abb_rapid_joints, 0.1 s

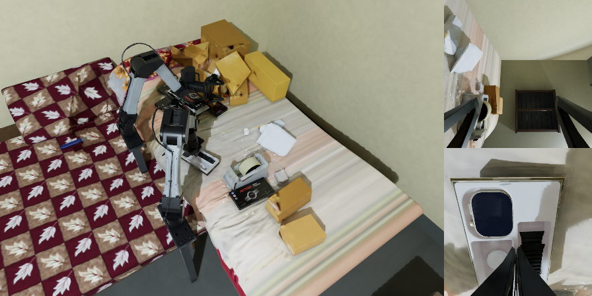R joints 54 130 81 -39 5 -56, 251 37 52, 9 -1 -100, 94 33 8, 4. L joints 3 119 54 63 51 -89, 492 176 265, 67 -74 -2, 2 -1 100, 98. Camera -81 -777 1150, 33 55 -77, 86 -52 0
T_ROB_R: MoveAbsJ [53.6,129.8,80.6,-38.5,4.5,-56.0], vmax, fine, tool0;
T_ROB_R: g_MoveTo 4.0;
T_ROB_L: MoveAbsJ [2.9,118.7,53.9,63.2,51.1,-89.3], vmax, fine, tool0;
T_ROB_L: g_MoveTo 97.8;

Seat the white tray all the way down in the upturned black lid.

T_ROB_R: MoveAbsJ [53.2,131.9,82.2,-41.2,2.3,-56.5], vmax, fine, tool0;
T_ROB_R: g_MoveTo 0.0;
T_ROB_L: g_MoveTo 98.2;
